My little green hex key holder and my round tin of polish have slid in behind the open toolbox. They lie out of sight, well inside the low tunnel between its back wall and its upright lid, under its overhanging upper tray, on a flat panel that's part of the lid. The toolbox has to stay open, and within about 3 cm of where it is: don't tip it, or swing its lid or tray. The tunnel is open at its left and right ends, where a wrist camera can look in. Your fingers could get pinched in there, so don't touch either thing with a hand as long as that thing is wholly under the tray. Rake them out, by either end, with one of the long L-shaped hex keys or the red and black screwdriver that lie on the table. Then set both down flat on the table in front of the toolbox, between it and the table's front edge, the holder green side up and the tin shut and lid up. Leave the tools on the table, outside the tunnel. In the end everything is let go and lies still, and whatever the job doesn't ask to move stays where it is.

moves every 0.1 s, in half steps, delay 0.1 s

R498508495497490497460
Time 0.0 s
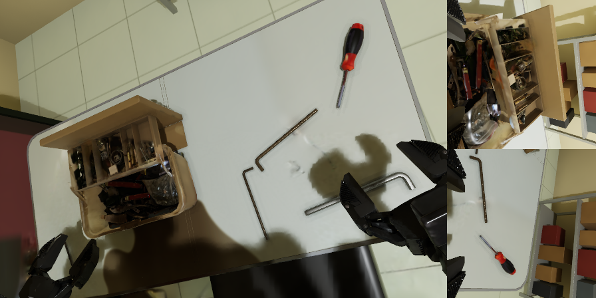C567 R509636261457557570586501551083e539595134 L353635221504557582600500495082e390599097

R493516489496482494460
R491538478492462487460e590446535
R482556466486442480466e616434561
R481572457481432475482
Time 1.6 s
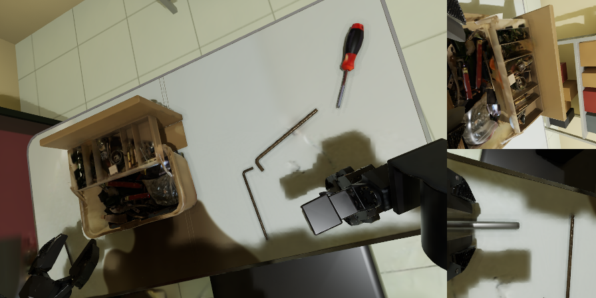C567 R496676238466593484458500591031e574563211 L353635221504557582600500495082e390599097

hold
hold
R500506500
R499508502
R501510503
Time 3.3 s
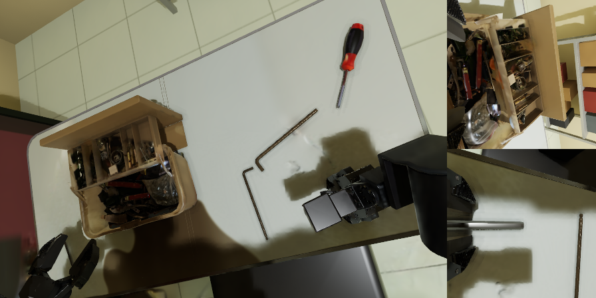C567 R496682238466593484458500591031e570560221 L353635221504557582600500495082e390599097

R502506501
R500500500
R500500500
hold
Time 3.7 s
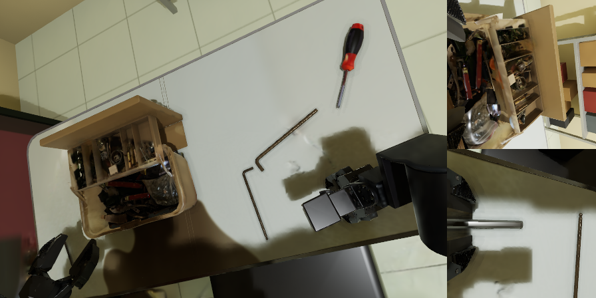C567 R496682238466593484458500591031e570560222 L353635221504557582600500495082e390599097

hold
R500496500500500500486
R500492500500500500486
R500494500499500502473
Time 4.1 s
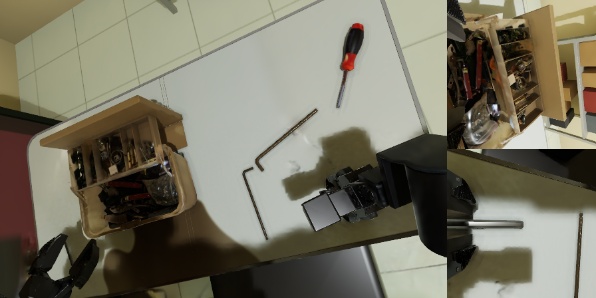C567 R496681239466593484458500591017e570560221 L353635221504557582600500495082e390599097

R498498499499500502479
R500500500500500500488
R500500500500500500488
R500500500500500500488
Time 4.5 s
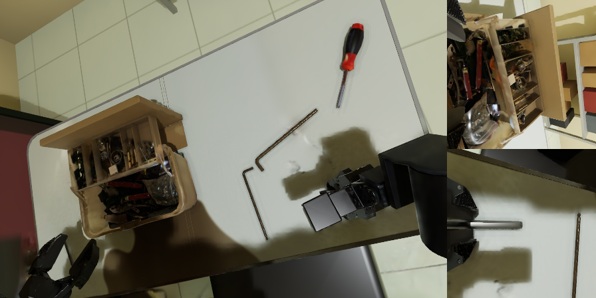C567 R496681238466593484458500591013e572561218 L353635221504557582600500495082e389600098

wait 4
R500484500 L505498516498500499463
R500468500 L509498535499502497463
R483444511497516501490 L523488580499506496467e400556563
R471428524493532502490 L531488608496508494480e370582614
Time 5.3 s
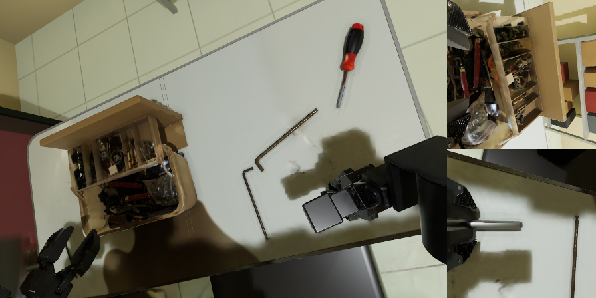C567 R497676238466593484463503593013e573561215 L354636228505559580600497496051e382606107

R451424544491552501490 L551478623494514492494
R446436551491560501490 L562472627493512489500
R469456542496540499490 L541470584499508496500
R471462541496540501490 L561462568500512494500e424496603
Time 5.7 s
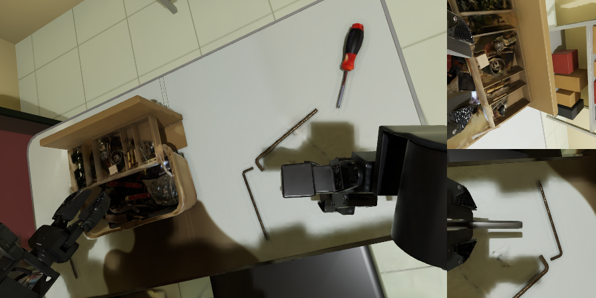C567 R488664245461591490498510599013e572559217 L364633249514563576599491489046e363620134

R471470530494538500490 L547484535494506494500e426476549
R467464546496544501490 L577474552489512488500e407468593
R473472535494538500490 L558476541492510491500e425468570
R467464546493548502490 L591466531487514487500e420456572
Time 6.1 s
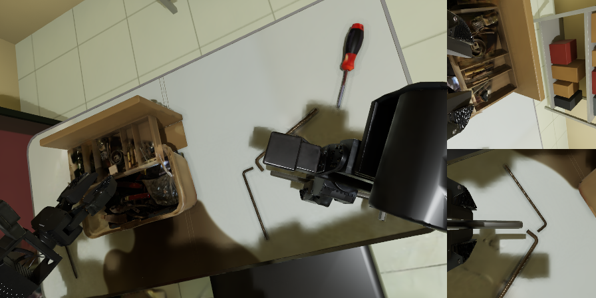C567 R480657251458591498535518592013e569553224 L376629257521566572598485485046e351617148

R474472533494538504490 L562480515491508490500
R465462547494548506490 L583482511489512488500
R448448552488576511490 L608472505486512487500e437444554
R440440570492582512490 L634464493484518486500e446446570
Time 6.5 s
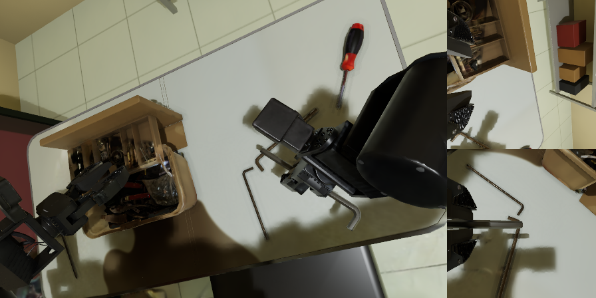C567 R473649259455589509566526571013e567551227 L392624259531568566595475481046e342611159

R441442562493582514490 L632468486485518488500
R441442556494580517490 L635464489486518487500
R440442547495578520490 L635468494484516484500
R439444549498578518490 L637472496484516484500
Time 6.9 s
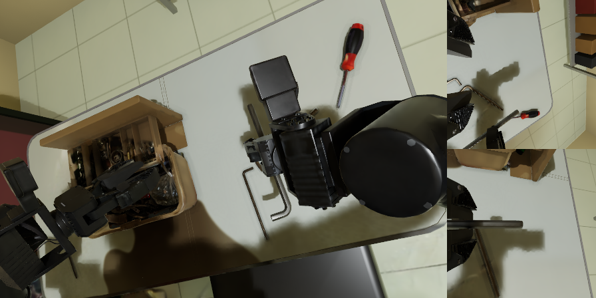C567 R461637272458585532591538518013e563550232 L419618257544572553590463475046e340606175

R441446541498572518490 L618500507486518485500e535502577
R443448537498570518490 L597526519486516485500e533504558
R455458527499554515490e418506578 L555538523488508492500
R463470517501538511490e432514557 L538532517492508493500
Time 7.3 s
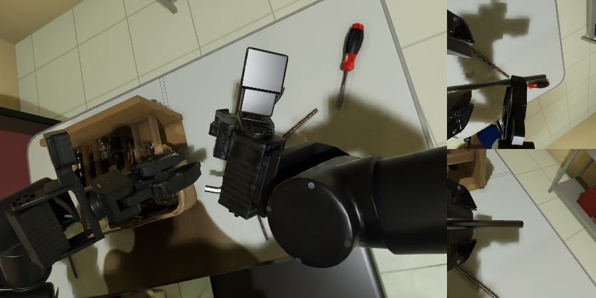C567 R452628282470581550583548473013e551548245 L439621260557571540582451470046e347608188

R477484505500516506490 L515518512
R490494499 L503506503
R497496501
R497496501
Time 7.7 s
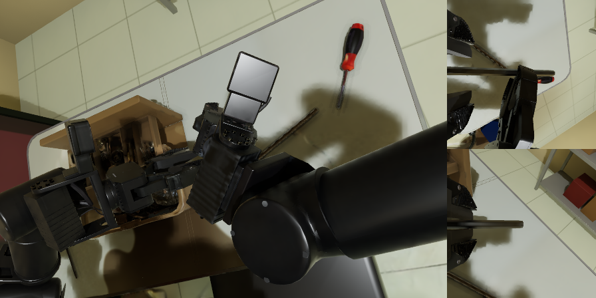C567 R450627282471581551582549469013e546550249 L440623261558571539581450470046e349609190

R497496501
R497494501
R497496501
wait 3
L508512507500500500484
L516526514501500498484
